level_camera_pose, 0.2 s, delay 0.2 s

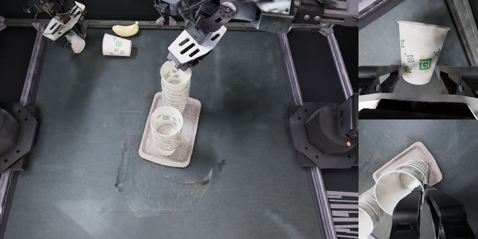R 35 507 361, -29 95 7, 67 15 72, 1. L -312 684 564, -10 99 5, 45 0 89, 55. Camera 711, 4 92 40, 100 -5 0
R509627340471595507567515572001 L422671391490599505545500589055

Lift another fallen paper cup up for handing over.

R510629341472596507568515572025 L422666392491599507545498589047
